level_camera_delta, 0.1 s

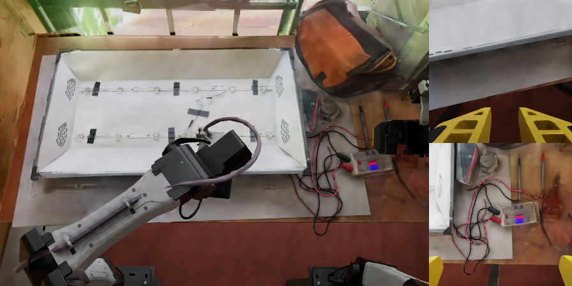R 384 665 277, -2 90 44, 100 2 2, 94. L -6 765 215, 13 96 25, 98 -9 -16, 21. Camera 966, 0 93 37, 100 0 0

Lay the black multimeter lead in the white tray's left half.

L544502496501502495499
